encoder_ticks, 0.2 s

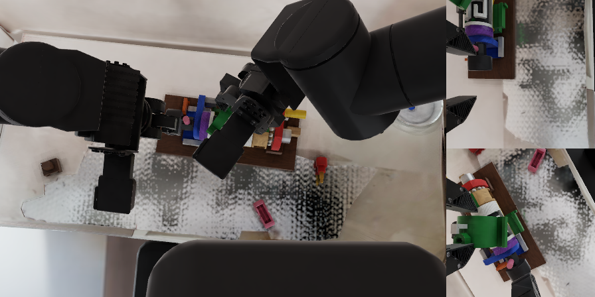R joints -115 -17 128 -123 -29 31 36, 345 33 153, 9 14 -99, 50 85 16, 44. L joints 62 128 38 -137 -30 -2 -56, 314 171 140, 18 -1 -98, 3 100 0, 58. Camera 135 36 855, 21 2 -98, 9 -100 0
735,1860,3499,650,1721,2404,2457,44,2756,3504,2485,495,1705,2022,1406,58

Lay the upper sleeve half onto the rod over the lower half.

737,1857,3497,650,1721,2406,2456,0,2749,3502,2476,474,1662,2021,1398,58
